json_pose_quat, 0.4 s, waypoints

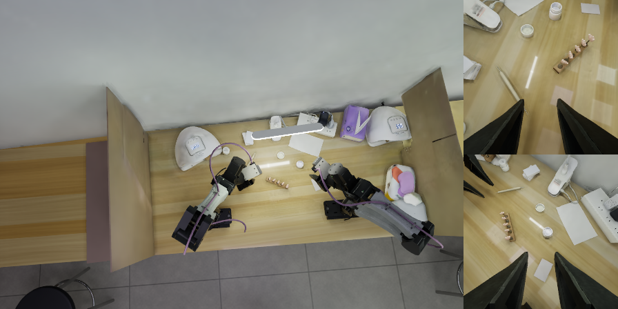R 152 -162 136, 45 43 -79, 69 -73 -1, 39. L 172 112 59, 20 -59 -78, -94 -35 3, 48. Camera -39 212 1423, 22 -2 -97, -7 -100 0
{"right": {"position": [0.152, -0.162, 0.136], "rotation": [0.124, -0.878, -0.348, -0.303], "gripper": 0.039}, "left": {"position": [0.172, 0.112, 0.059], "rotation": [0.198, 0.779, -0.534, 0.261], "gripper": 0.048}}

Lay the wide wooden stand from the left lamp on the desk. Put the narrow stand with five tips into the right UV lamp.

{"right": {"position": [0.098, -0.094, 0.063], "rotation": [0.205, -0.790, -0.466, -0.341], "gripper": 0.038}, "left": {"position": [0.203, 0.172, 0.056], "rotation": [0.117, 0.884, -0.307, 0.334]}}
